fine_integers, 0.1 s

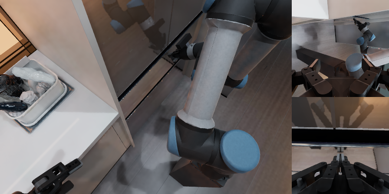R 454 -610 218, 71 0 -71, 1 -100 0, 1. L 301 74 580, -4 -76 -65, -3 -65 76, 85. Camera 146 -20 1057, 28 -33 -90, -78 -62 -2
45388,-61016,21812,-29015,-88,-11989,135,30071,7388,57955,22730,-535,-292,8484

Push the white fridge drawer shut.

45601,-60992,21794,-29015,-114,-11998,0,30094,7367,57954,22733,-525,-284,8489
